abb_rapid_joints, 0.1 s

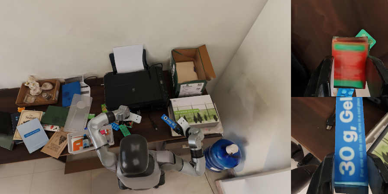R joints 9 -55 -40 -33 21 61 72, 212 -242 149, 52 48 -71, 68 -74 -1, 31. L joints -111 47 -101 -3 -43 37 -60, 272 50 115, -7 -11 -99, -94 35 3, 31. Camera -158 -34 1131, 52 -3 -85, -6 -100 0
T_ROB_R: MoveAbsJ [8.8,-55.0,-40.5,-33.1,21.2,61.1,72.4], vmax, fine, tool0;
T_ROB_R: g_MoveTo 30.9;
T_ROB_L: MoveAbsJ [-111.1,46.7,-101.2,-2.8,-43.3,36.6,-60.1], vmax, fine, tool0;
T_ROB_L: g_MoveTo 30.9;

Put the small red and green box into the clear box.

T_ROB_R: g_MoveTo 0.0;
T_ROB_L: MoveAbsJ [-113.4,60.9,-109.4,-6.3,-42.6,34.0,-63.4], vmax, fine, tool0;
T_ROB_L: g_MoveTo 24.1;
